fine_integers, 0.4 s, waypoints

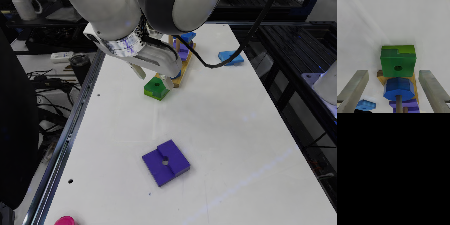R 579 11 64, -26 -39 -89, 84 -54 -1, 77. Camera 562 445 395, -4 -68 -73, -100 3 2
57949,1134,6445,24987,13788,-6266,7680

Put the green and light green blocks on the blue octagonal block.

58845,802,6584,24671,13899,-6209,7680
